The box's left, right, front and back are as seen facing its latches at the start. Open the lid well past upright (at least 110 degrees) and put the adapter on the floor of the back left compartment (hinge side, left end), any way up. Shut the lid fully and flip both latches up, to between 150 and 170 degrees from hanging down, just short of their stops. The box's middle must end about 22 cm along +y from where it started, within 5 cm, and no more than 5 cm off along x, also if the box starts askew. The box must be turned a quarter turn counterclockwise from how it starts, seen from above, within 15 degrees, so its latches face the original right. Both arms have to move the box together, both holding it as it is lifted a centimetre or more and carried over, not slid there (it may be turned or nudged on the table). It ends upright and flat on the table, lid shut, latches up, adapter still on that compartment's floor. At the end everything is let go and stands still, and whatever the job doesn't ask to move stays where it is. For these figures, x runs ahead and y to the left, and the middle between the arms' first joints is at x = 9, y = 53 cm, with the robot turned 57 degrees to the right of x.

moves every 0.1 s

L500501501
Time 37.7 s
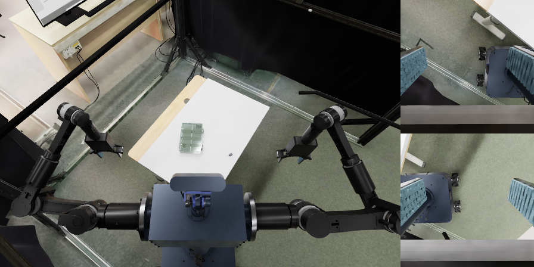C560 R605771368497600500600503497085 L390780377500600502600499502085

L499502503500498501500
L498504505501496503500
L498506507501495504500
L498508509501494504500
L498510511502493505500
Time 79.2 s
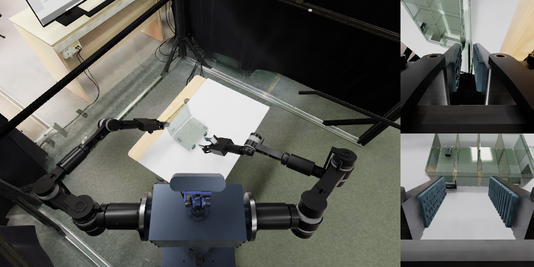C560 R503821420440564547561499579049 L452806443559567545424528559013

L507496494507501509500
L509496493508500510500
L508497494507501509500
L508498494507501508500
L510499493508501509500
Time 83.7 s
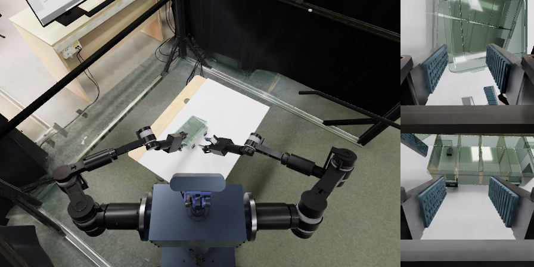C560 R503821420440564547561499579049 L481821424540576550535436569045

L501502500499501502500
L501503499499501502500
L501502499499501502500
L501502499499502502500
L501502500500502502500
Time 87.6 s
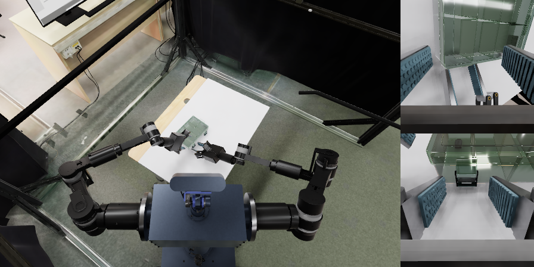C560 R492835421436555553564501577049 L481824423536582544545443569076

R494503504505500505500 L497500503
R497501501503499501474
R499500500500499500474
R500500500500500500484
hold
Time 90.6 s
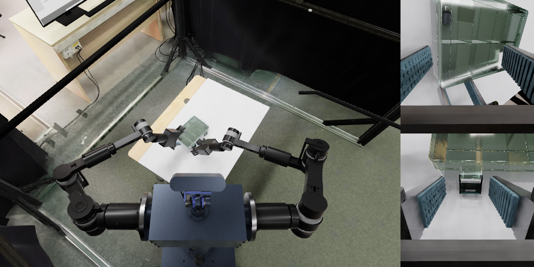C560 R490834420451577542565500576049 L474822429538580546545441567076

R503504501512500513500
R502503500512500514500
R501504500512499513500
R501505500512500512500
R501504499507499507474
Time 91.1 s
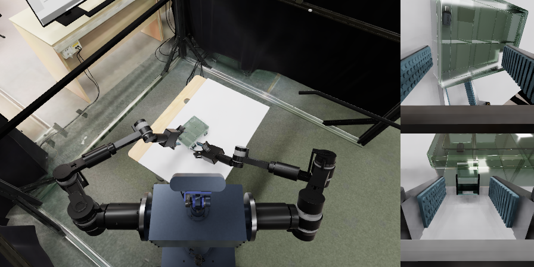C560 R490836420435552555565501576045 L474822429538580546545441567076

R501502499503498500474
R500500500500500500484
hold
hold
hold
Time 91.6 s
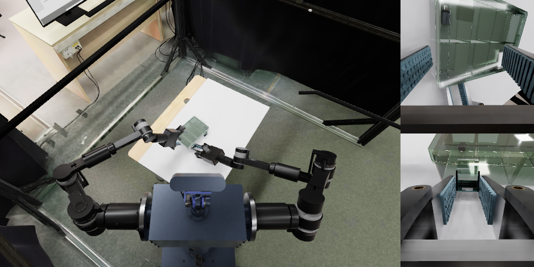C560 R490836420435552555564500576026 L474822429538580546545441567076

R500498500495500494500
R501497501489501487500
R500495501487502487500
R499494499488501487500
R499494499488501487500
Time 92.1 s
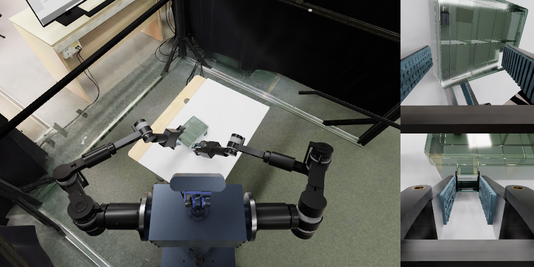C560 R492835420450575544565499576026 L474822429538580546545441567076

R498494499488501487500
R498494499487500487500
R497494499488500487500
R496496498488501487500
R497499498488501487500
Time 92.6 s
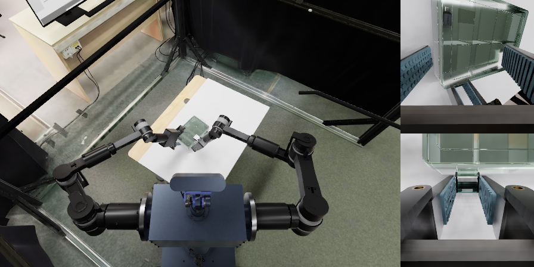C560 R492834420473593525566499575026 L474822429538580546545441567076

R496499498493500493524
R496498498498500499524
R499499500500500500518
hold
hold
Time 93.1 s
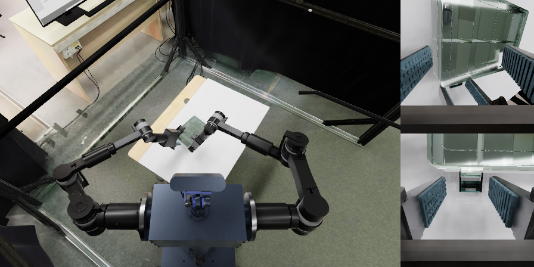C560 R491833419476595521566500575049 L474822429538580546545441567076

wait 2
R501501499504500504500
R502502498507500508500
R504503499507500508500
R503502500504500505500
R503502499505500505500
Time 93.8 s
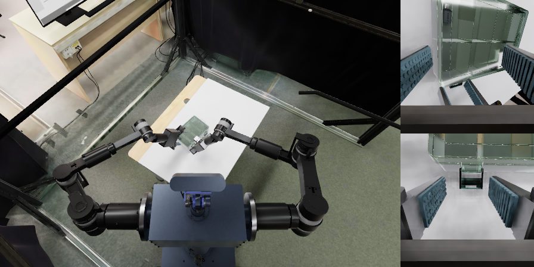C560 R491834419466589530566500575049 L474822429538580546545441567076

R502502499507500507500
R503502499506500507500
R503502499505500506500
R502502499505500505500
R502502499505500505500
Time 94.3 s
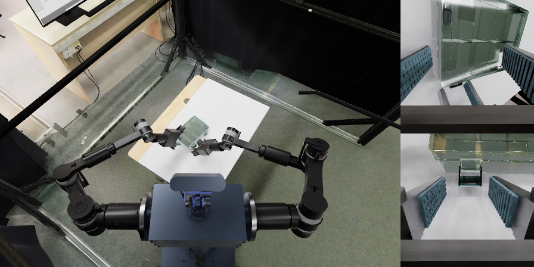C560 R492834418456580539566500575049 L474822429538580546545441567076

R502501499505500506500
R502501499505500506500
R502502499505500505500
R502502499505500505500
R502502499505500505500
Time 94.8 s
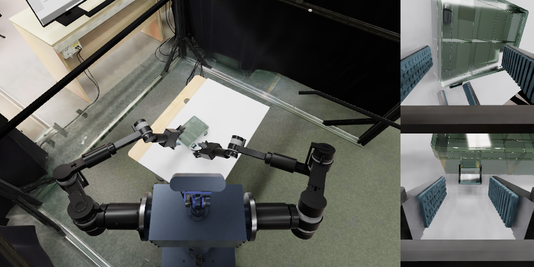C560 R493835418447571547566500575049 L474822429538580546545441567076

R502502499505500505500
R502501498505499505500
R502501499504499505500
R501501500502500503500
hold
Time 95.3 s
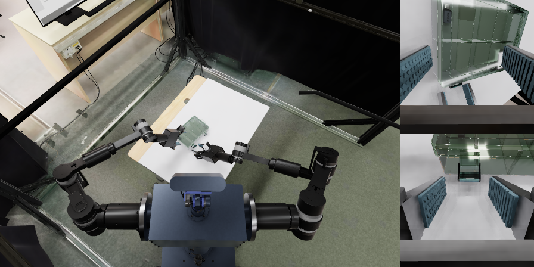C560 R493835418442564551566500575049 L474822429538580546545441567076

hold
hold
hold
R497502505505501505500
R494503510510502510500
R495504506508501507500
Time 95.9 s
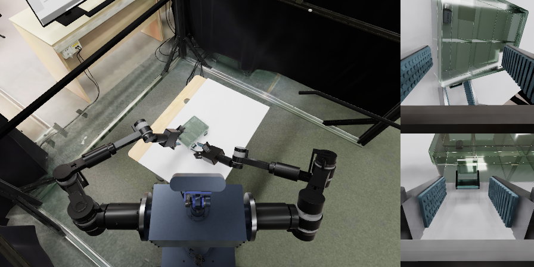C560 R492835420438554557568501573049 L474822429538580546545441567076

R498503501503499502474
R500501500501499500474
R500500500500500500484
hold
hold
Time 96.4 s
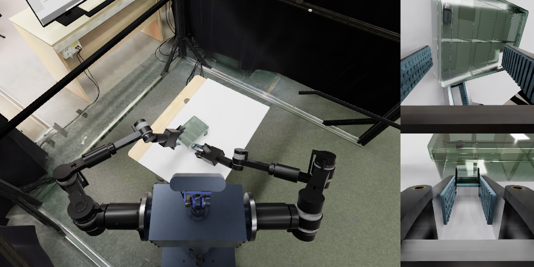C560 R491836420437552557567500574026 L474822429538580546545441567076

hold
R499497500495500494500
R499494499489500488500
R499493499487501488500
R498493499487502488500
R498493499487501487500
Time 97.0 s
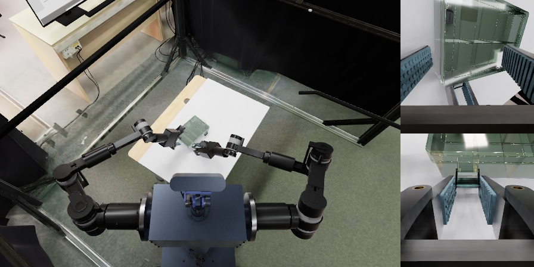C560 R492834420452575545568499574026 L474822429538580546545441567076

R497493499487500487500
R497494499488501488500
R497494499488501488500
R496496499487500487500
R496498498487500487500
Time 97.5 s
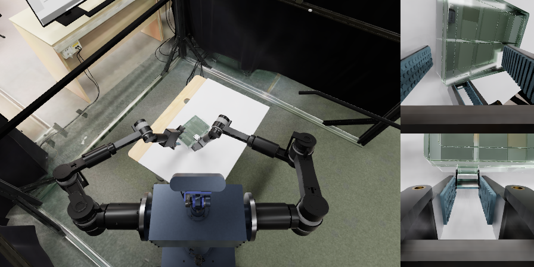C560 R493833420474593525568499573026 L474822429538580546545441567076

R496498497493500493525
R496498498499500499525
R499500500500500500518
hold
hold
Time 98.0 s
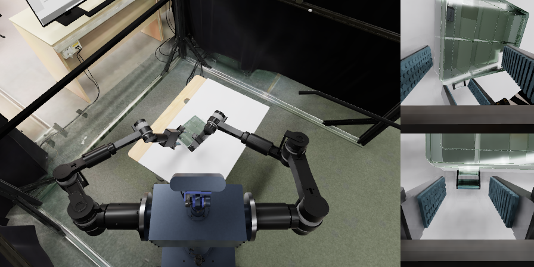C560 R491832420477595522568499573049 L474822429538580546545441567076

hold
hold
R499502501505500506500
R498504503511500512500
R502504503513500513500
R502503501513500513500
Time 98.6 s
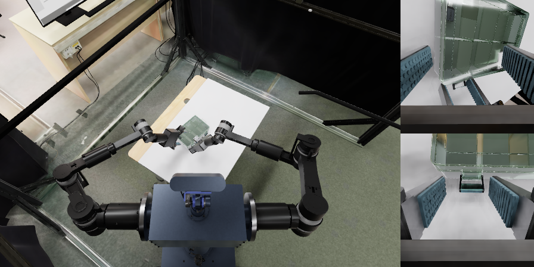C560 R490833420462585536568500573049 L474822429538580546545441567076

R503503501512500513500
R503503500512500513500
R502504500513500513500
R502504500513500512500
R501504500512500512500
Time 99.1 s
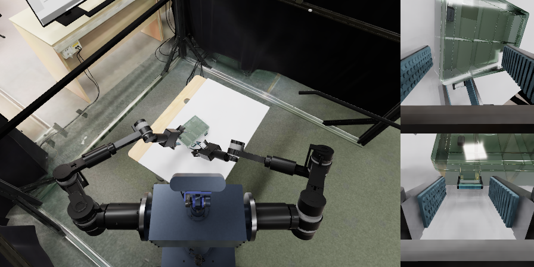C560 R490834421443562554569501572049 L474822429538580546545441567076

R501505500513499512500
R501504499508499506474
R501503498502499500474
R500500500500500500484
hold
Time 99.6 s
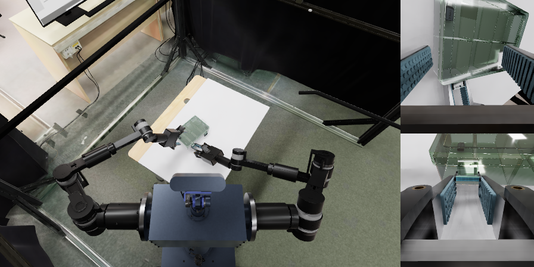C560 R490835421438552559569500573026 L474822429538580546545441567076

hold
hold
R501499500494500494500
R501497501489500488500
R499494501487501488500
R499493500487501488500
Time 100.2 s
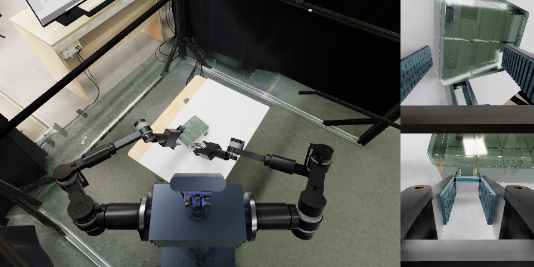C560 R491834421448570549568498573026 L474822429538580546545441567076

R499494500487501488500
R498494500487501488500
R497494499487500488500
R496495499487500487500
R497497499487500487500
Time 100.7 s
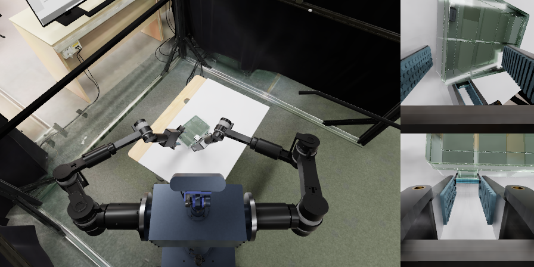C560 R492833421469590530568499573026 L474822429538580546545441567076

R496498498488500488500
R496499499493500493524
R496499498498500499524
R499500499500500500518
hold
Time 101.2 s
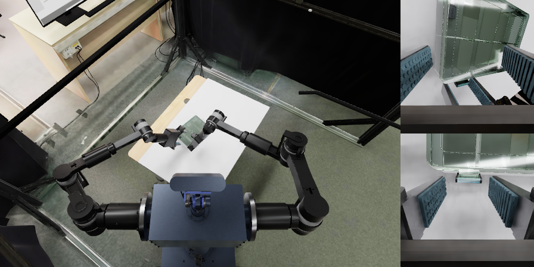C560 R491832421477595522569500573049 L474822429538580546545441567076

hold
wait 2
R502500499503500503500
R503501498506500506500
R505502498506500506500
R504501498505500505500
